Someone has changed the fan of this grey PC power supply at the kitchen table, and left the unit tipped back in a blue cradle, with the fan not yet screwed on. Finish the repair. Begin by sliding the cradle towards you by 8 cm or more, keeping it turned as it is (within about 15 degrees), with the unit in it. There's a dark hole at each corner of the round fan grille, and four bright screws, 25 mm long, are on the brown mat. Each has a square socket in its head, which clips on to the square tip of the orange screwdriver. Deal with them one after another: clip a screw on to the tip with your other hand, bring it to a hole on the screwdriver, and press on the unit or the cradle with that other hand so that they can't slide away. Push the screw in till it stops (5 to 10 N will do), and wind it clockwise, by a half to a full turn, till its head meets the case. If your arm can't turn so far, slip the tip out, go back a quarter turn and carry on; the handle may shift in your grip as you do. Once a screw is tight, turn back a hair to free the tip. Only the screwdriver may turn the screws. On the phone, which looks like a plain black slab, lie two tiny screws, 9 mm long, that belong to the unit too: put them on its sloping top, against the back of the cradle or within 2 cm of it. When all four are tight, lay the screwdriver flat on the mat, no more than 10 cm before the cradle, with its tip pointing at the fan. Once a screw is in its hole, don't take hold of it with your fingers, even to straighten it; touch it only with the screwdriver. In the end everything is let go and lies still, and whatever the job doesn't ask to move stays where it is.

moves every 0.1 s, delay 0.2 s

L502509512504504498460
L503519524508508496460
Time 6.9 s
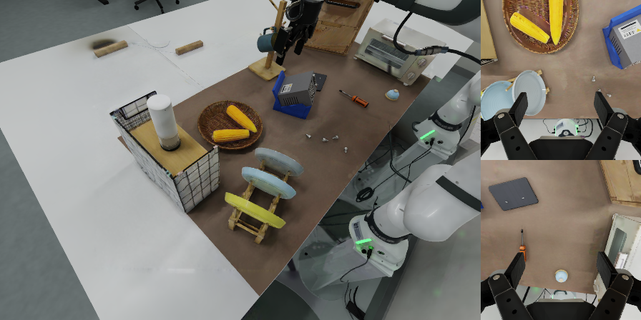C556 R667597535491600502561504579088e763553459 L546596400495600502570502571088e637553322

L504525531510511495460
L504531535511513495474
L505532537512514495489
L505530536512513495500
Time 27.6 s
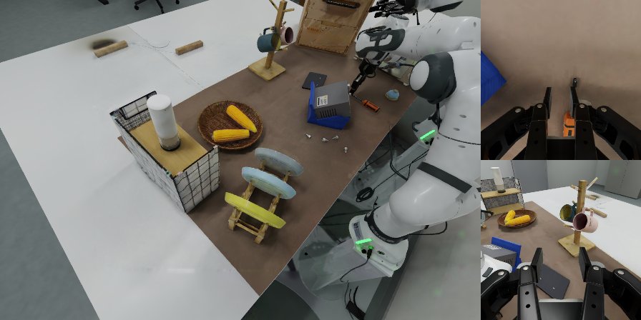C556 R662604525404521481481500598048e794550450 L662676477500600500567500574028e645573364

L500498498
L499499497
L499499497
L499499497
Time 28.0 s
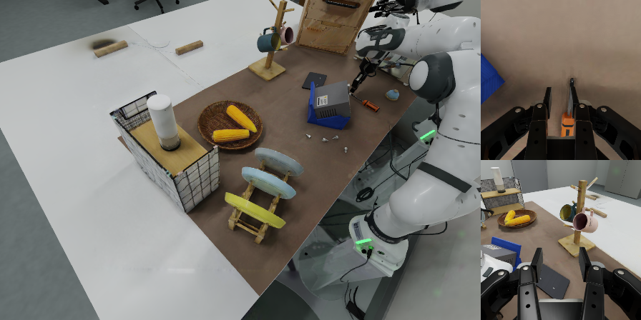C556 R662604525404521481481500598048e794550450 L662676478500600500567500574028e645572363

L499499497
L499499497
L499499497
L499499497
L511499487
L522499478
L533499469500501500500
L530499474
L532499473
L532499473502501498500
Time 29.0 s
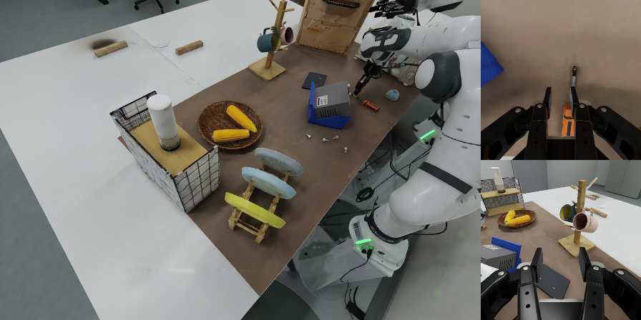C556 R662604525404521481481500598048e794550450 L670675471499600498568502573028e648570360

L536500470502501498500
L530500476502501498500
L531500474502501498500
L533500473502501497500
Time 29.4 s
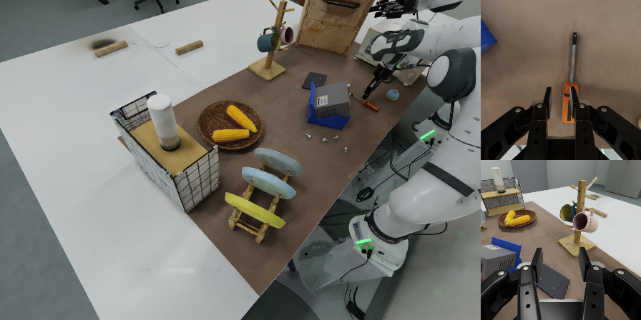C556 R662604525404521481481500598048e794550450 L677675464498600498569503572028e650566356

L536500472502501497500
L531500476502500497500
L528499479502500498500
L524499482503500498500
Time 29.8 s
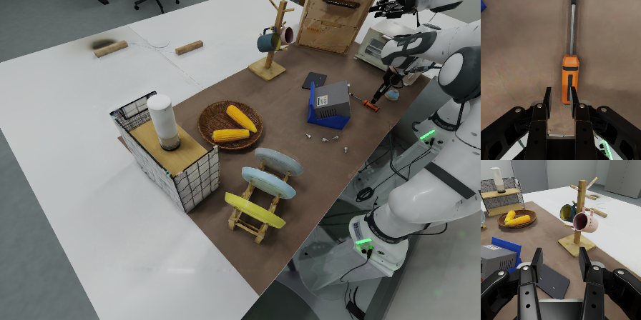C556 R662604525404521481481500598048e794550450 L686675456498600498570503571028e653563352

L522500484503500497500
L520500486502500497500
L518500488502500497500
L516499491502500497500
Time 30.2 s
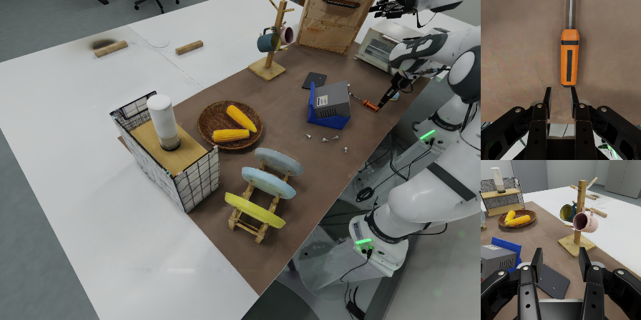C556 R662604525404521481481500598048e794550450 L691675451498600498571503570028e655562349

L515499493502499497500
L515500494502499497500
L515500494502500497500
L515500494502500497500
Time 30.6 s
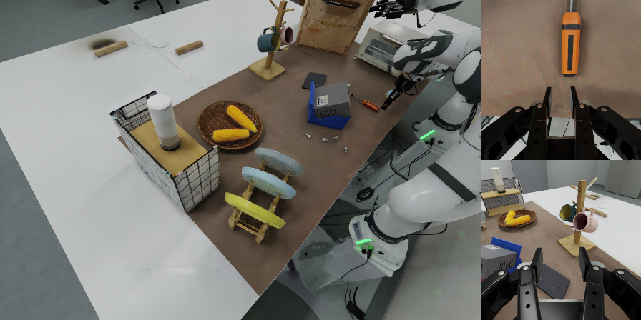C556 R662604525404521481481500598048e794550450 L694675448497600498571504570028e656561347

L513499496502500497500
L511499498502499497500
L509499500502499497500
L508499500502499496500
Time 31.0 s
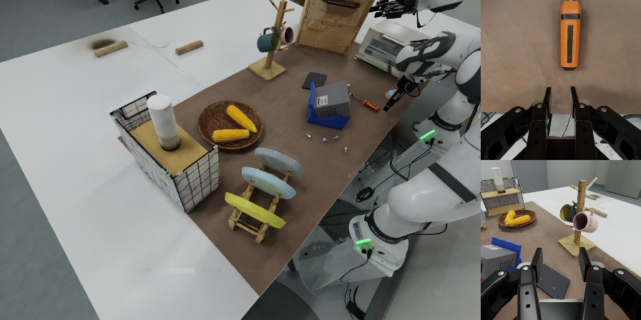C556 R662604525404521481481500598048e794550450 L696675447497600498571504570028e656560347

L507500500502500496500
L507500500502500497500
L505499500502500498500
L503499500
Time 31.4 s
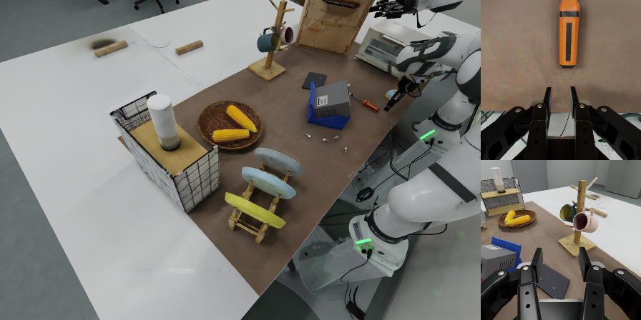C556 R662604525404521481481500598048e794550450 L697676447499600499571502571028e656560346

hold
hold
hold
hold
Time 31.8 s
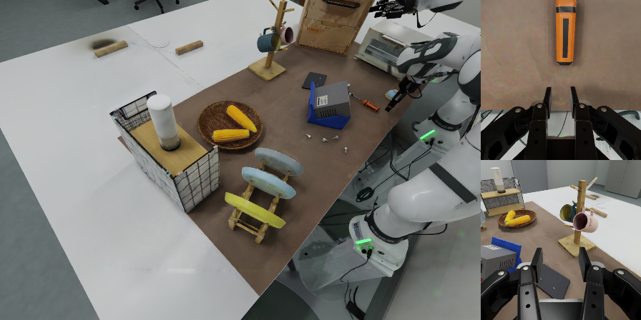C556 R662604525404521481481500598048e794550450 L698675447500600500571500571028e657560346

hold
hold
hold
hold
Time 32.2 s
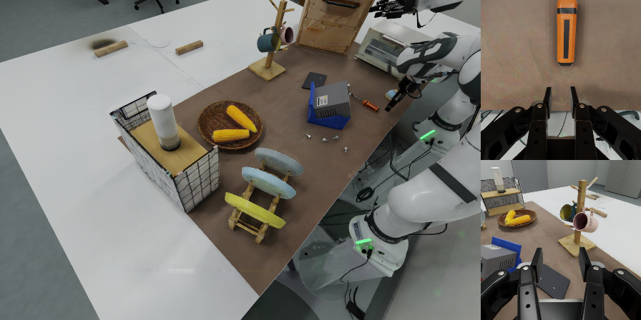C556 R662604525404521481481500598048e794550450 L697675447500600500570500571028e656560346

L490501511
L479501522
L471501531
L467501539
L467503543
L470505542
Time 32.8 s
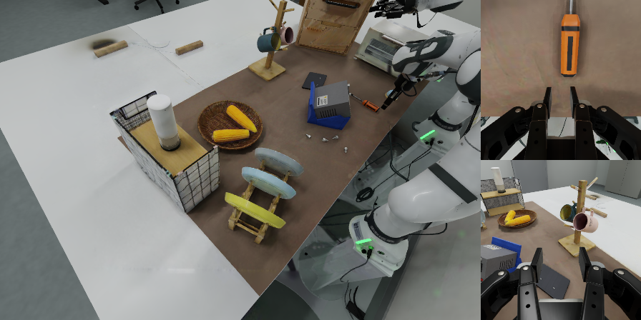C556 R662604525404521481481500598048e794550450 L690674452500600501570499571028e655561347

L478506533498502501500
L481506529497502501500
L484505525497502501500
L484504523497502502500
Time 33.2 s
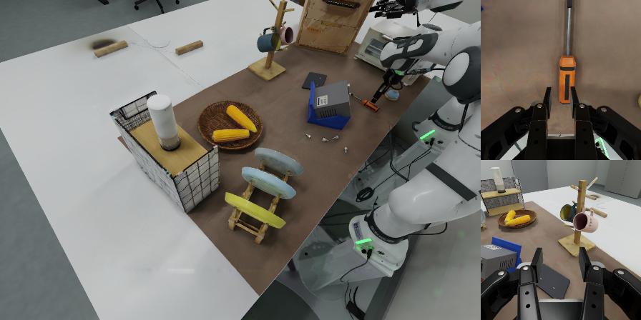C556 R662604525404521481481500598048e794550450 L683674461502600502570497571028e652563351

L485503521497502502500
L486504519497502502500
L488504517497501502500
L489505515497501502500
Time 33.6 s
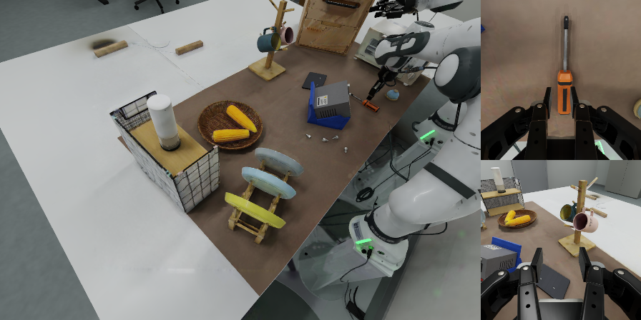C556 R662604525404521481481500598048e794550450 L679674465502600502571497571028e651565355

L489505514497501502500
L489505514497501502500
L489505513498501502500
L491504511498501503500
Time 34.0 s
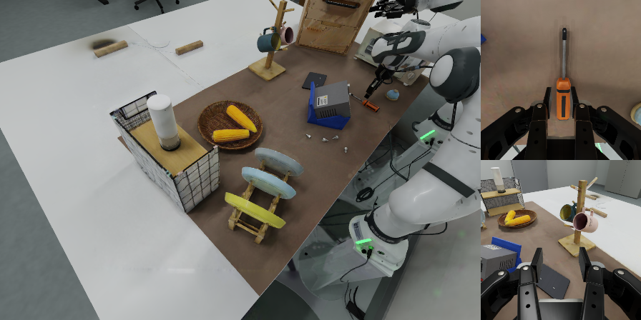C556 R662604525404521481481500598048e794550450 L677674468502600502571497571028e650566356

L493504509497501503500
L495504508497501503500
L495505507497501502500
L496505506498501502500
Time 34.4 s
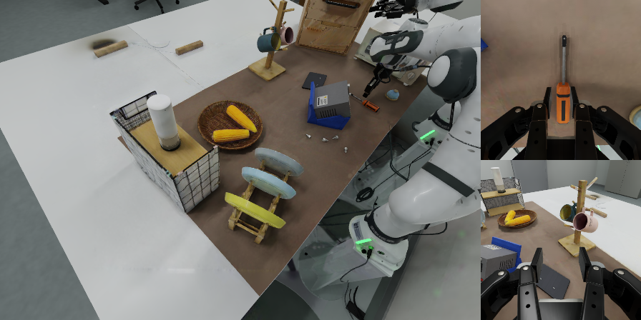C556 R662604525404521481481500598048e794550450 L676674469502600502571497571028e649567357

L496505506498501502500
L497504506498501502500
L498503505
L500501504
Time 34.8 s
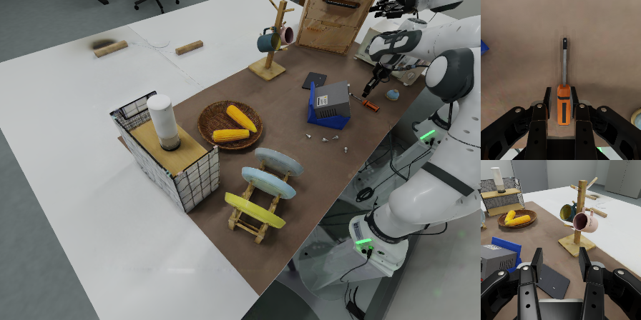C556 R662604525404521481481500598048e794550450 L675675469501600500571499570028e649568359

hold
hold
L500498499
L499499498
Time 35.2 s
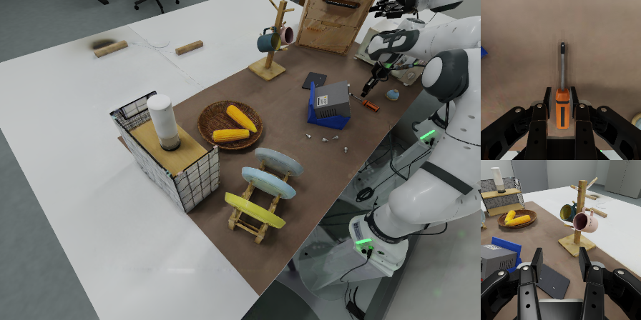C556 R662604525404521481481500598048e794550450 L675676471500600500571500570028e649569360

L499499498
L499499498
L499499498
L500499498
L500499498
L500499498
L500509497
L500517497
L500518498
L501522500
L501523502
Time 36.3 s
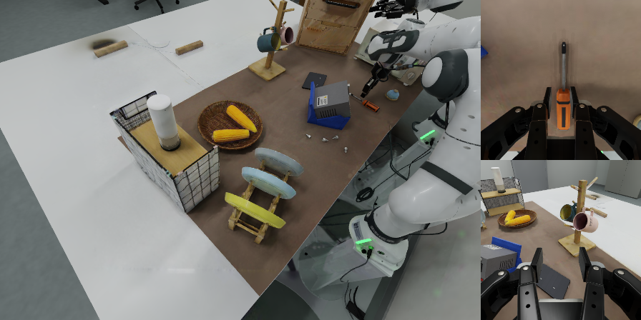C556 R662604525404521481481500598048e794550450 L675677470500600498572501570028e649570361

L502522503
L502521503
L502515504
L502513504
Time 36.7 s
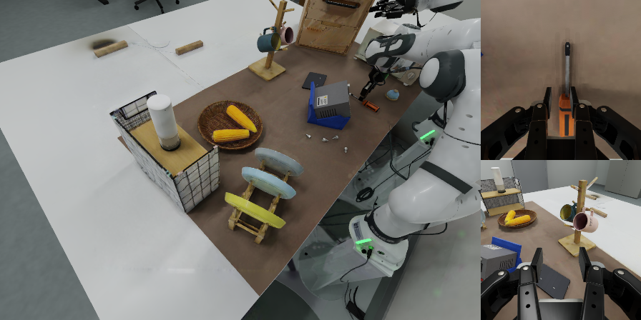C556 R662604525404521481481500598048e794550450 L674682469500600498572502569028e649571362

L502512504
L503512504
L503513503
L503513503
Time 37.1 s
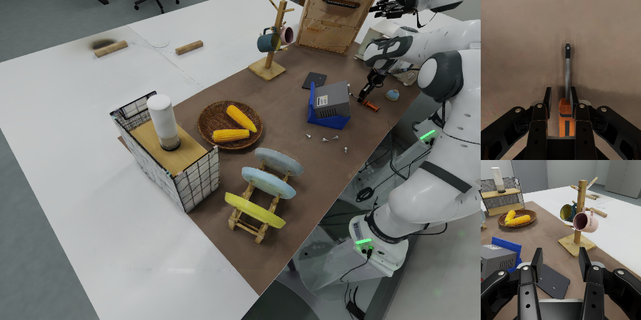C556 R662604525404521481481500598048e794550450 L674684469500600498572502569028e649572363

L502514503
L502511504502499499472
L502509504502499499472
L502507504502499499475
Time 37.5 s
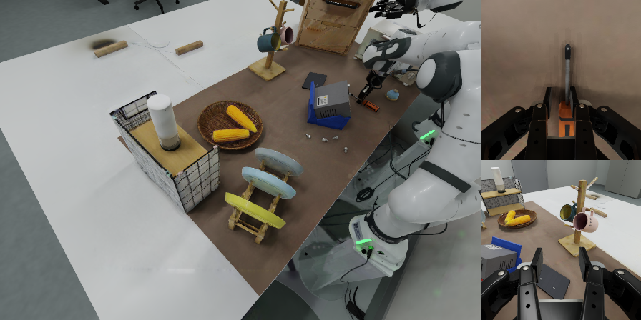C556 R662604525404521481481500598048e794550450 L674686469500600498572502569025e649572363

L502506504502499499490
L503506504502499499495
L502506503502499500495
L502506501501499500495
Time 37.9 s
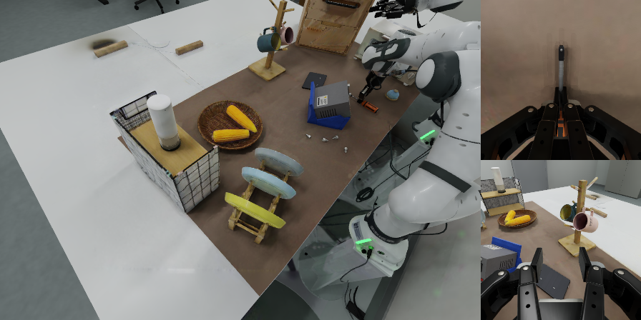C556 R662604525404521481481500598048e794550450 L675687470500600498572501569005e649572364

L501506500
L501506499
L501506499
L501506499
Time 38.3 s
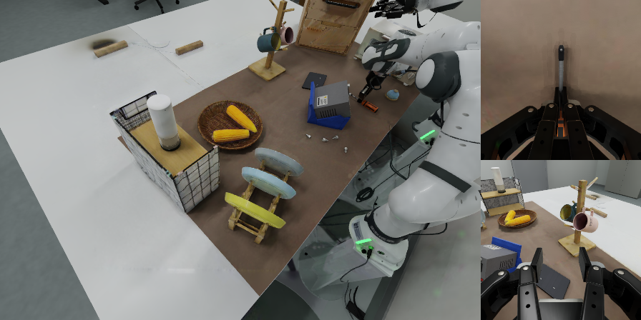C556 R662604525404521481481500598048e794550450 L675687470500600499572500569005e649572363

L501506499
L501506499
L501506499
L501506499
L501506499
L501506499
L501506499
L501506499
L501506499
L501506499
L501506499
L501506499
L501506499
L501497499
L500488499
L500479499
L500470499
L493457496500494499495
L487446493499488497495
L481440489498484496495
L483451489497488497495
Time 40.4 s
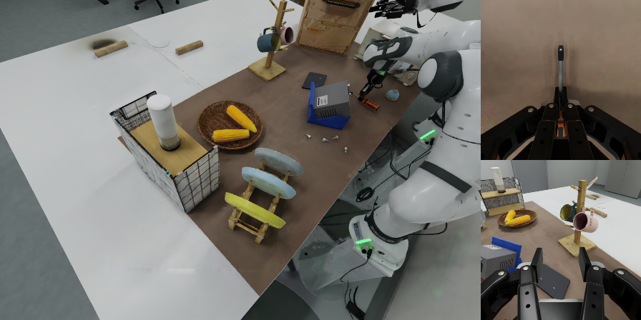C556 R662604525404521481481500598048e794550450 L674681471501600501569499572005e649570361

L483452487497487497495
L485452486496485496495
L484448485496483495495
L488456488497487496495
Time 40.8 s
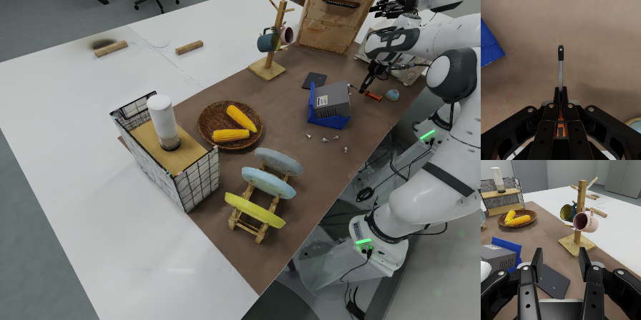C556 R662604525404521481481500598048e794550450 L668670470503600501559497581005e648566356

R499502485 L487454488497487496495
R497504471 L488452487497486496495
R496506460 L486447486496484495495
R498504469 L490456488497488496495
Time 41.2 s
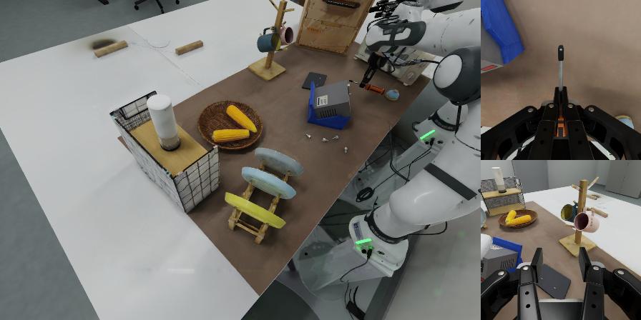C556 R661605522404522480480500598048e795551449 L663660468506600501547497588005e648563352

R499503467500502502500 L487455488497487495495
R498503465500503502500 L485454486497485495495
R497505459500503502500 L482452485497484494495
R496506454501502502500 L477450484497483494495
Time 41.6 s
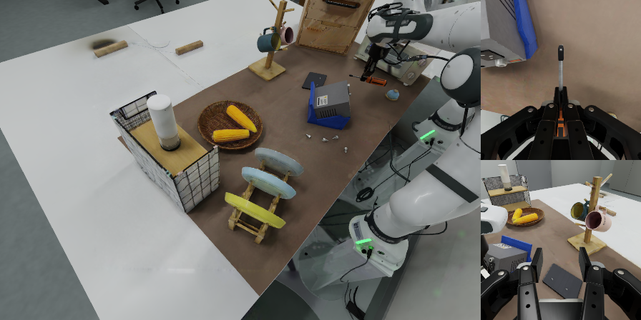C556 R660606512405522480479502598048e800551445 L657650467508600501534497594005e647561348

R496507452502502502500 L475450483497482494495
R497507453502502502500 L475452483497482494495
R497507453502502502500 L474456482497482493495
R497507453 L472458481497482493495
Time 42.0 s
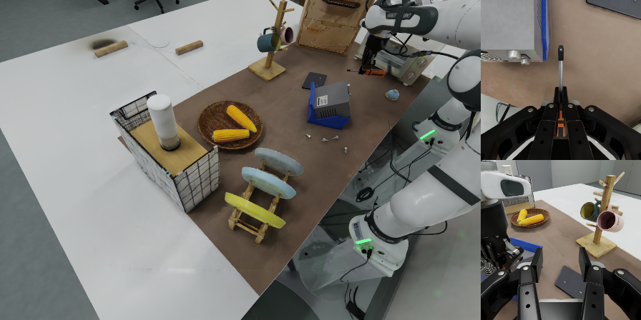C556 R659608498404522480480502598048e806553441 L648640464512599501516497599005e646559344

R497507454 L472461481497483493495
R497508454 L470463481498483493495
R497508454 L469466480498483493495
R497508457 L471468481498484494495
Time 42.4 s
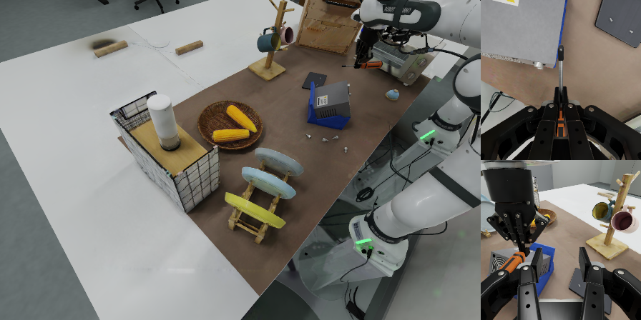C556 R657611482404521481481501598048e811555438 L635631460516599503495498600005e644557339

R498506468 L481473483498488494495
R498505473 L494478488498493495495
R498504478 L504482492498497496495
R498504479 L510484494499500497495
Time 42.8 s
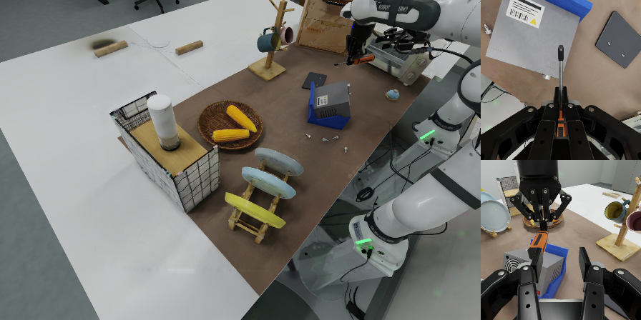C556 R656612472404521481481501598048e813556436 L626627457518598505482498598005e643556337

R498504481 L511485495499500497495
R498504483 L510485495499501497495
R499503486 L510485495499501497495
R499503488 L508487496
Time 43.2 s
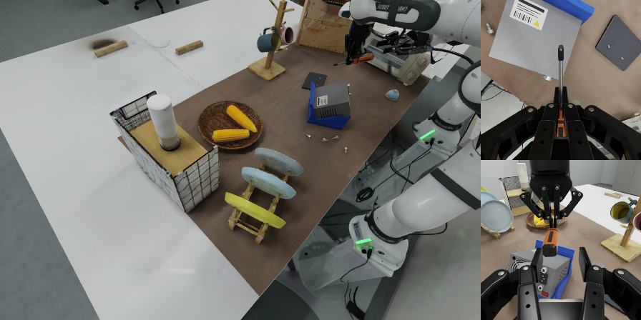C556 R656613466404521481481501598048e814556435 L626627457519598504481499598005e643556337

R499503489 L506490497
R499502489 L503495498
R498502489
R499502492 L499502500
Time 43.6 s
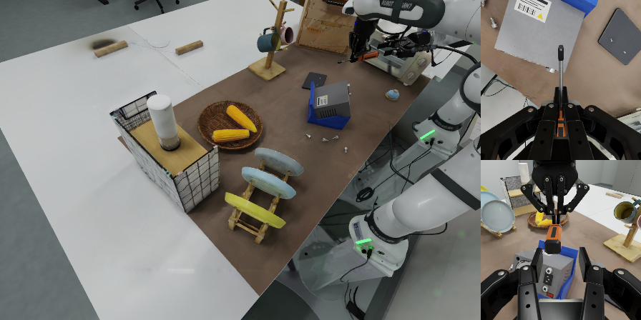C556 R656613463404521481481501598048e814557435 L629623456520598504482500598005e644556336

R499502495 L498503500
R499502497 L498503500
R499501498 L499503501
R499501498 L500503501
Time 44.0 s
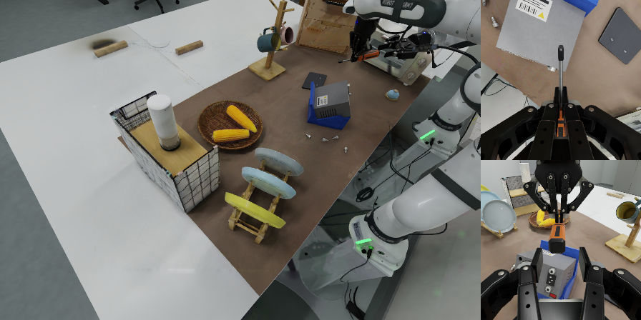C556 R655614462404521481481501598048e814557434 L628623456521598504482500598005e644556336

R499501498 L500503501
R499501498 L500502501
hold
hold
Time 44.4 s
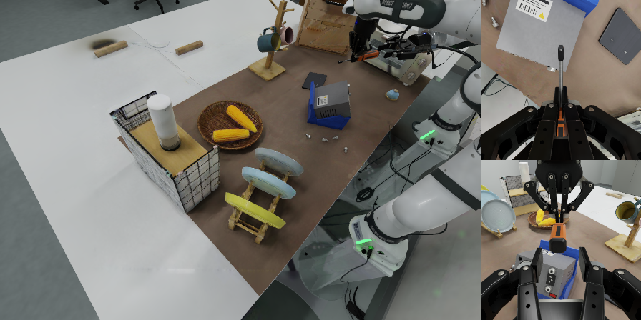C556 R655614461404521482481500598048e814557435 L628623456521598503482500598005e643556336

R499499502
R499499502
R499499502
hold
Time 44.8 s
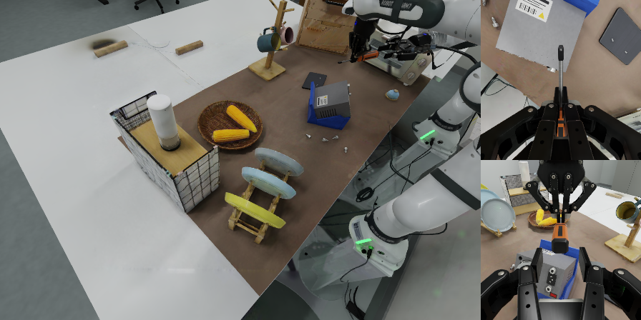C556 R655614461404521482482500598048e814557435 L628623456521598503482501598005e643556336

hold
hold
hold
R494501498499499501500
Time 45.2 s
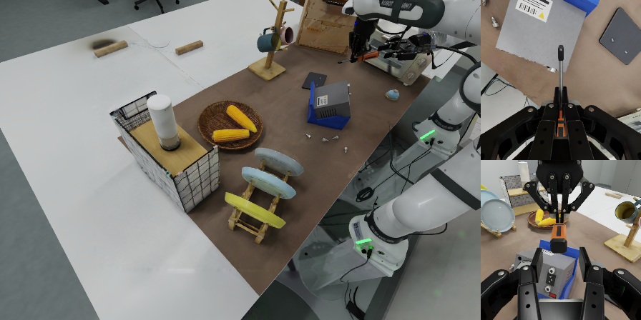C556 R655614461404521482482500598048e814557436 L628623456521598503482501598005e643556336

R490504497
R479506495
R471509494
R468510494
R468511494
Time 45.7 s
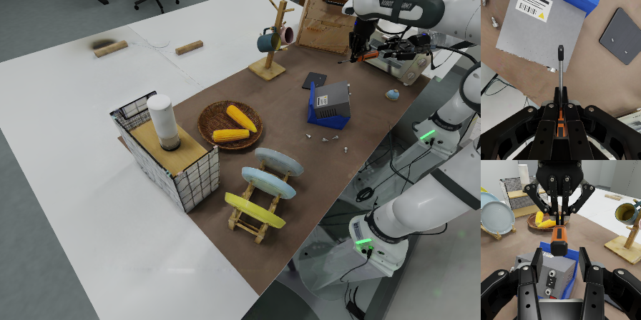C556 R653614460403519482482500598048e811556436 L628623456521598503482501598005e643556336

R471510495
R475508496
R479506497
R482505498
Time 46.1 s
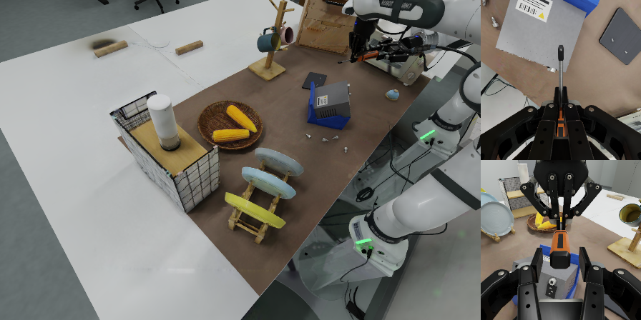C556 R646616458404520482481500598048e803553437 L628623456521598503482501598005e643556336

R484504498
R485504499
R486504499
R487504500
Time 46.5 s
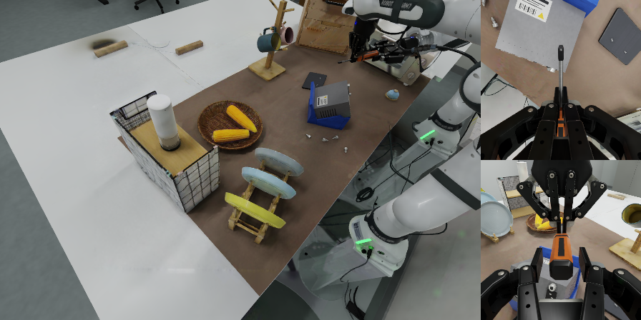C556 R643617458404520482481500598048e800552438 L628623456521598503482500598005e643556336

R490504500
R492503501
R494502501500500501488
R495502501499500502488
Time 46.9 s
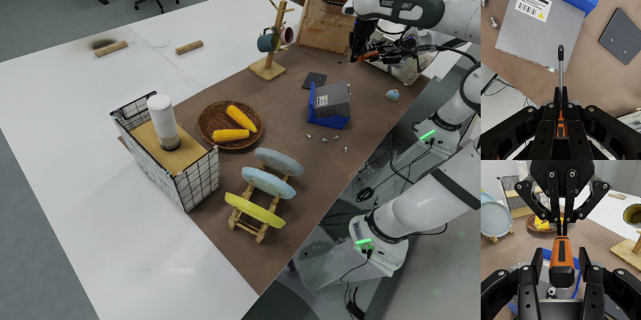C556 R641617457404520482481500598048e797551438 L628623456521598504482500598005e643556336

R495502501499499502490
R496502501
R497503502
R498503501
